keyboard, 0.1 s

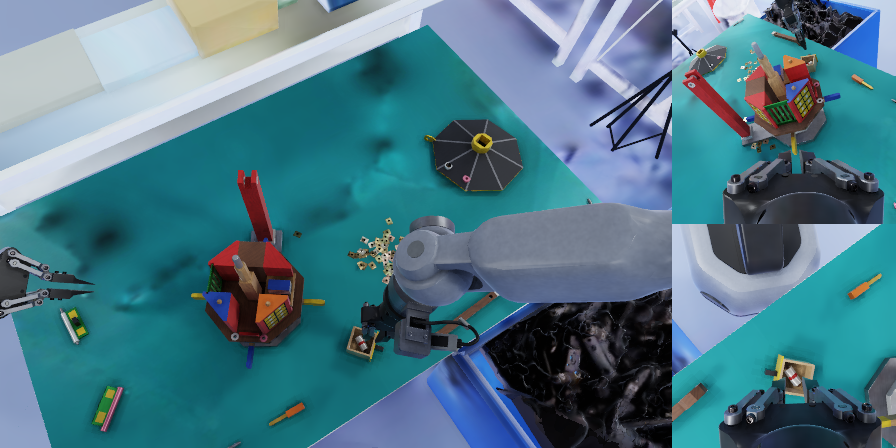R 62 827 191, -21 97 -8, -97 -21 9, 19. L -365 661 228, 70 70 17, -10 32 -94, 10. Camera 906, 0 89 45, 100 0 0

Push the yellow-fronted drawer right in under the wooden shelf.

R> d2 r1 s1 k1 e4 j1 L> x1
